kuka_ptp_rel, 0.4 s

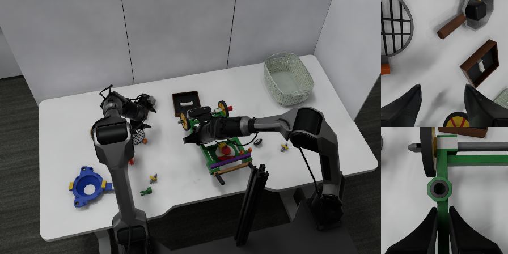R joints 58 113 -76 -33 38 71, 310 41 104, 48 17 -86, 18 -98 -9, 12. L joints 3 114 -77 -43 47 -24, 434 192 93, 25 -50 -83, 71 -48 51, 49. Camera -433 230 1231, 57 -12 -81, -21 -98 0

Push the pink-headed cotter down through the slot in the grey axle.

R: GRIP(0.0)
L: PTP_REL {A1 0.87, A2 2.34, A3 -3.28, A4 4.12, A5 -2.78, A6 13.15}
L: GRIP(40.3)
